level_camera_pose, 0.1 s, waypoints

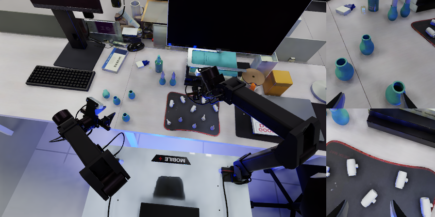R 184 674 469, -13 83 54, 98 3 19, 43. L -237 702 382, 55 39 74, 82 -7 -57, 56. Camera 819, 1 87 49, 100 -1 0
R546669367487583554598503519043 L441675345555539574582493443056

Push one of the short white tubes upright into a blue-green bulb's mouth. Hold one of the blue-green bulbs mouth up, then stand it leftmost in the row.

R543670369489589544598503520042 L441676344558540570578495438054
